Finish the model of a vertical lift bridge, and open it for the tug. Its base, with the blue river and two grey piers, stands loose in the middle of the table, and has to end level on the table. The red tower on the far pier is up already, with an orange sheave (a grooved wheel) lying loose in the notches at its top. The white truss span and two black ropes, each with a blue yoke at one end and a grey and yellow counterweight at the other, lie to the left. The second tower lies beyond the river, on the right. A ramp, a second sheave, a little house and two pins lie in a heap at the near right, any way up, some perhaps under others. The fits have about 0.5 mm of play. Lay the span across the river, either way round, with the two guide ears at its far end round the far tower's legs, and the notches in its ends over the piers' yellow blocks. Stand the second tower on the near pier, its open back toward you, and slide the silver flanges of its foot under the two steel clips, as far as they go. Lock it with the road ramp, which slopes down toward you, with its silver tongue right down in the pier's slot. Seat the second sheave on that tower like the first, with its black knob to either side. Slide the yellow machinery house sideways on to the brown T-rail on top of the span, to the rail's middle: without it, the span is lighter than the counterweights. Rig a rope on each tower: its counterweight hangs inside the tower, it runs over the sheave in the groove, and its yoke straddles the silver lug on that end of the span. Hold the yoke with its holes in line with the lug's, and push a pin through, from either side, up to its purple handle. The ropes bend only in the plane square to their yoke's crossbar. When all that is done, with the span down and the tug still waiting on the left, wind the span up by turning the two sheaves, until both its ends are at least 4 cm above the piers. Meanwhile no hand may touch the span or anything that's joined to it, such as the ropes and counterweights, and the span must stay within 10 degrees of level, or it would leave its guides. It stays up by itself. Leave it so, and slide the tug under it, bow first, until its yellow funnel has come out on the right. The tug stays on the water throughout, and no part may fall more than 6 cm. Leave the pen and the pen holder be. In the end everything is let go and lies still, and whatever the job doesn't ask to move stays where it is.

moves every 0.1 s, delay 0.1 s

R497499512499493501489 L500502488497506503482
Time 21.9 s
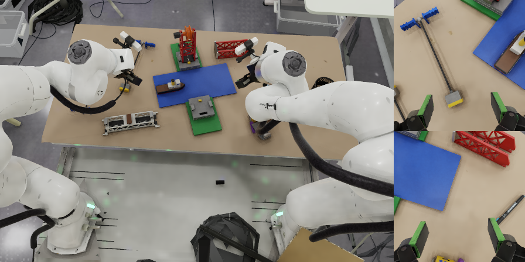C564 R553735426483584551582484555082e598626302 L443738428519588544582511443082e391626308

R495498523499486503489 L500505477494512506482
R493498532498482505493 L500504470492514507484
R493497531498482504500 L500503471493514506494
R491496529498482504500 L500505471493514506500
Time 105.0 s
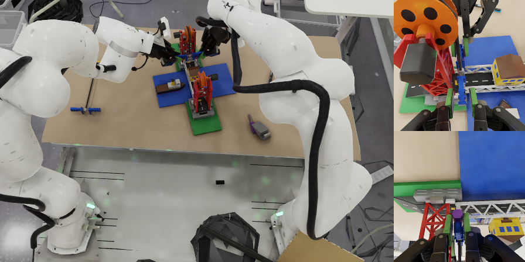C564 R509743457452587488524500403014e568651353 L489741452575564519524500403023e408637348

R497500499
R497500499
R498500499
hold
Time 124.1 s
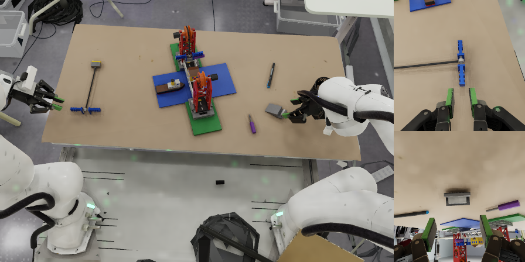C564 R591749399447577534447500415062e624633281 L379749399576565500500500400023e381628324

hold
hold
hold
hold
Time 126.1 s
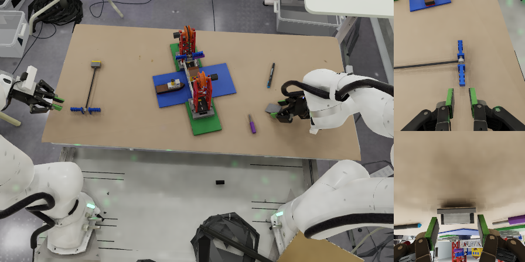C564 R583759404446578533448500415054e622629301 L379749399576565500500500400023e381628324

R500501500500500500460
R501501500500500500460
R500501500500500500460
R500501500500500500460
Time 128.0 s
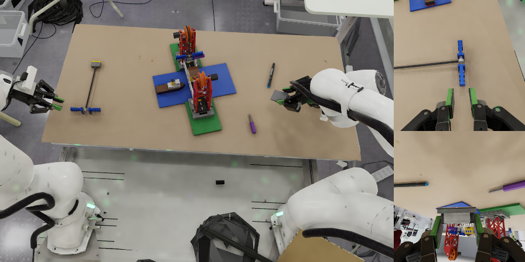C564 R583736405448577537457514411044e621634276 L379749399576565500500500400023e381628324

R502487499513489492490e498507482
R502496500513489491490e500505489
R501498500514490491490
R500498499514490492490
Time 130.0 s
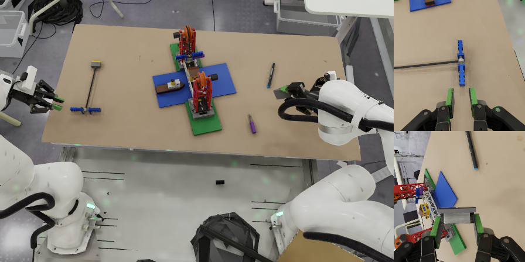C564 R584732405448558563552580470044e634643267 L379749399576565500500500400023e381628324

R501500501514489493490
R502501501514489493490
R501501501514489493490
R500502502514489493490
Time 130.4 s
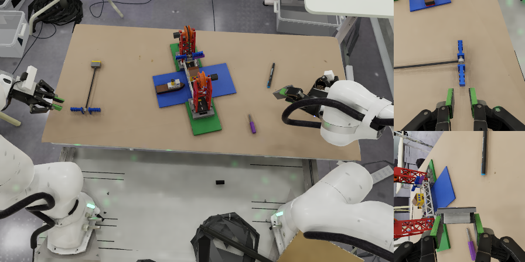C564 R585733405443552564564577495044e643648269 L379749399576565500500500400023e381628324

R500503502514489493490
R501504502514489493490
R502505502515489493490
R502506501515489492490e513512503
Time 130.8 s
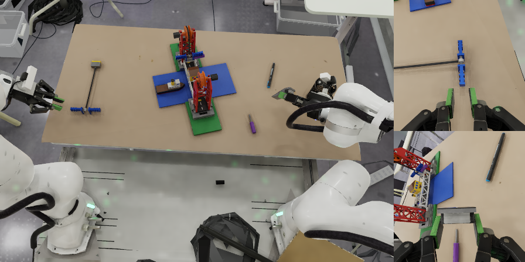C564 R584736405438546564571567520044e653655271 L379749399576565500500500400023e381628324

R501507501514489493490e510508505
R501507502514489493490
R501508503514489493490
R500508502514489493490
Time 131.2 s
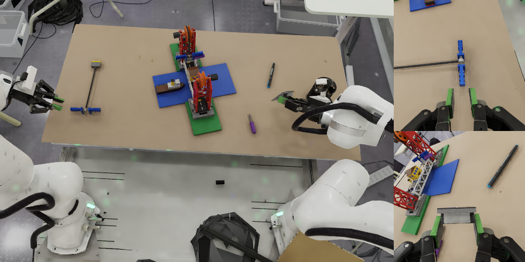C564 R585740405433541562573552544044e657659272 L379749399576565500500500400023e381628324

R501507502514489493490e506504507
R502507502514489493490e503500507
R502509502513489492490
R501509502513489492490
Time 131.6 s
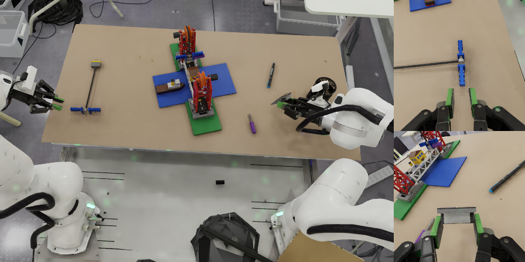C564 R585744405428538558569533564044e660662275 L379749399576565500500500400023e381628324

R500509501514489493490
R501508501514488493490
R501508502514488493490e505502510
R501508502510491494490
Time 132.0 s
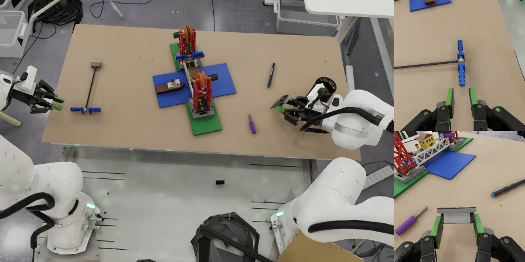C564 R585749405423536553560511579044e663663279 L379749399576565500500500400023e381628324

R501508502506495497490
R501505501505496498490
R500502501504497499490
R500502502
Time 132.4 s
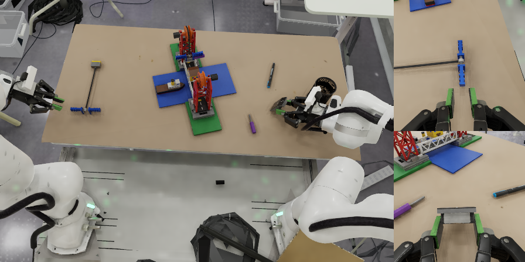C564 R585753405421536550554501584044e664663283 L379749399576565500500500400023e381628324

R500503502
R500505502
R500502502
R500499502e500499503
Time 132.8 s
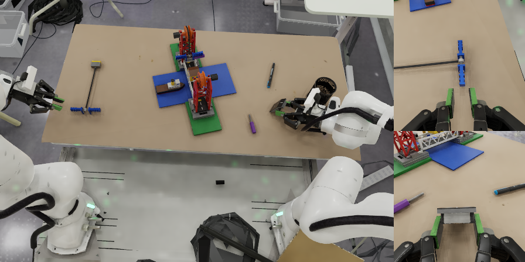C564 R585755405421536549553500585044e665664284 L379749399576565500500500400023e381628324

Re498496502
R500499501
R500499501
hold
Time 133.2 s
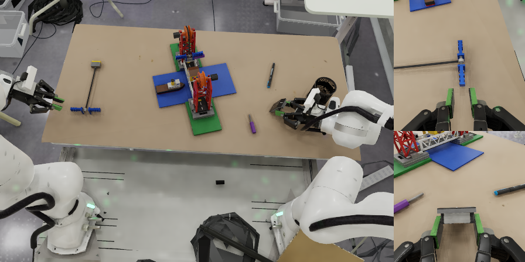C564 R585755405421535550553500585044e665664285 L379749399576565500500500400023e381628324

hold
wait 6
R500499501500500500518
R500499501500500500518
R500499500500500500518
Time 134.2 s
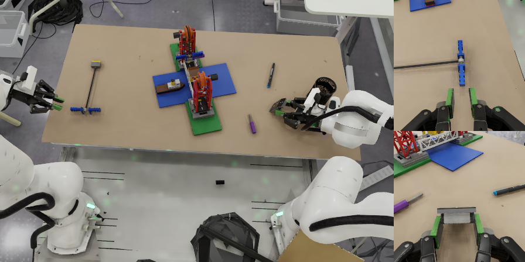C564 R585755405421535550553499585047e665664285 L379749399576565500500500400023e381628324

R500500499500500500512
hold
hold
hold
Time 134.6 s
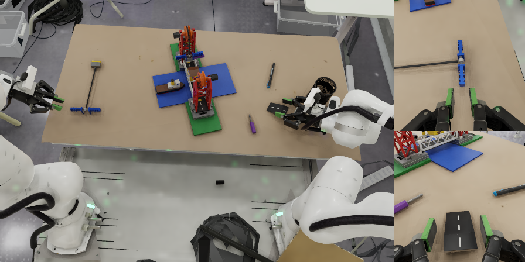C564 R585755405421535550553499585062e664663284 L379749399576565500500500400023e381628324

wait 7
R510492494
R521485487
R521484486496500494500
R512489489492500488500
R498496498489499483500
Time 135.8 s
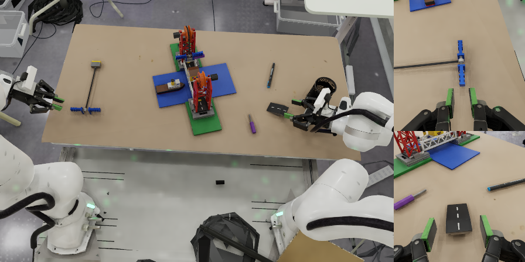C564 R592750401423540549554499584062e654654277 L379749399576565500500500400023e381628324

R497499502488500483500
R499499502489501484500
R499498501490500483500
R498498502490500483500
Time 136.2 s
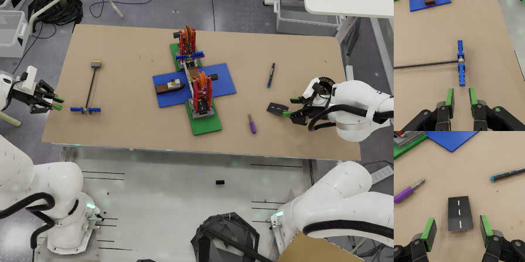C564 R591750401435565540553500585062e638640281 L379749399576565500500500400023e381628324

R497498504490501483500
R498497504490501484500
R498497503490500483500e457484509
R498496504489500483500e460487510
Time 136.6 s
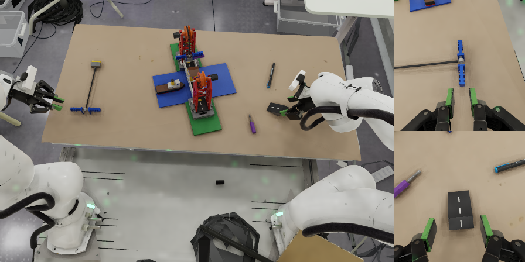C564 R589750402453583530553500585062e622632285 L379749399576565500500500400023e381628324

R498496504489501483500
R498495505490501483500
R499495504491500484500
R499496505490500483500
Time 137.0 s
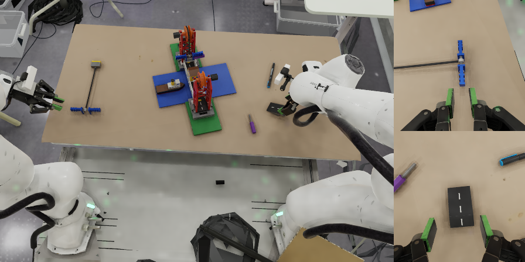C564 R588749402474595516553500585062e609628290 L379749399576565500500500400023e381628324

R499496505490500483500
R499496505491501483500
R500495505491501483500
R501496504491500483500
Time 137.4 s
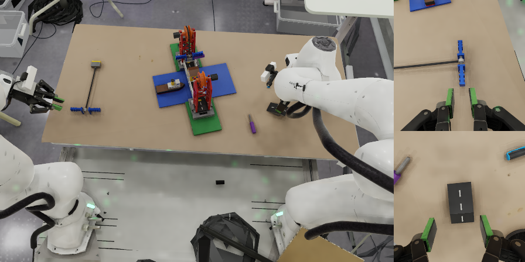C564 R587749403497600501553501585062e602626298 L379749399576565500500500400023e381628324

R500496505490500483500
R500496505495500490500
R501496505499500497500
R503497503
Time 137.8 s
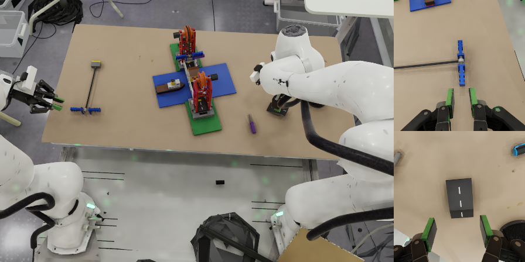C564 R587749403515598489553501585062e597626307 L379749399576565500500500400023e381628324

R501497501
R498497503
R498497503
R499498501
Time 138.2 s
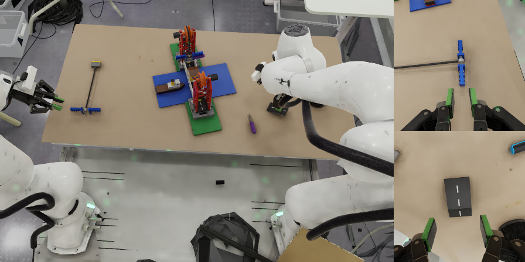C564 R587748404515598490553501585062e598626306 L379749399576565500500500400023e381628324

hold
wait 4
R497510502501497500494
R495517504501495500494
R495519505500495499500
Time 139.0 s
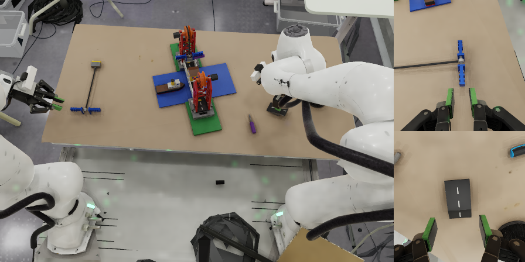C564 R586750404514599491551500586058e598626307 L379749399576565500500500400023e381628324

R500515504
R502510502
R502510500
R503510501
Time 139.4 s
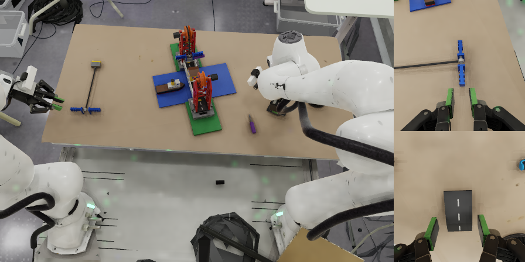C564 R586755405515598491548500588056e597626311 L379749399576565500500500400023e381628324

R502509501
R503507501
R502506501
R503507501
